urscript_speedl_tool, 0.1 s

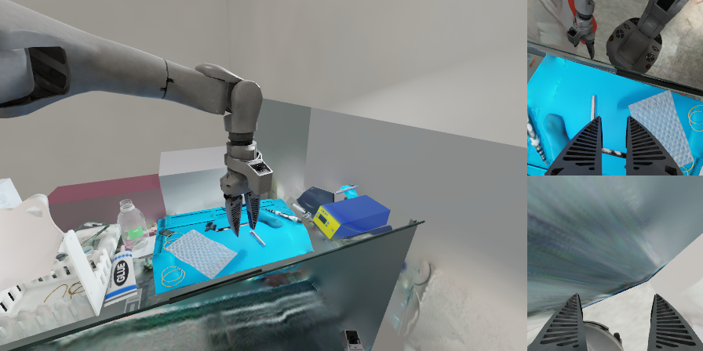R 254 865 390, -1 88 48, 100 1 0, 119. L -50 367 475, 0 100 0, -80 0 -60, 42. Base. Camera 436, 0 41 91, 100 -1 0

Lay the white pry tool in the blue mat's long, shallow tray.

speedl(in_tool([0.000, 0.000, 0.000, 0.00, 0.00, 0.00]), a=5) # right
rq_move(3) # right
speedl(in_tool([0.000, 0.000, 0.000, 0.00, 0.00, 0.00]), a=5) # left
rq_move(162) # left
set_base([0.049, -0.002, -0.05])
